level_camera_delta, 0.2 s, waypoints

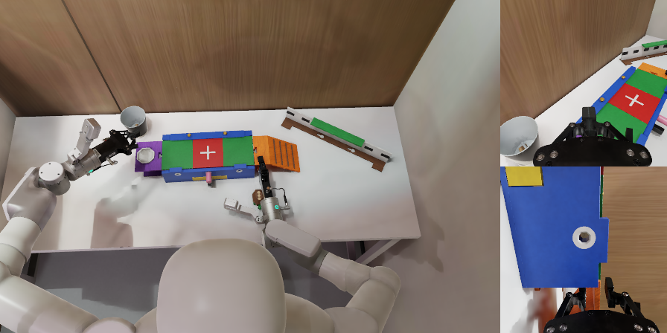R 47 1152 563, -18 0 98, 0 -100 0, 24. L -326 1009 588, 70 21 68, 69 0 -72, 0. Camera 1228, 1 90 43, 100 -1 0

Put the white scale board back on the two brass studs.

R518499475500500499501 L500500500
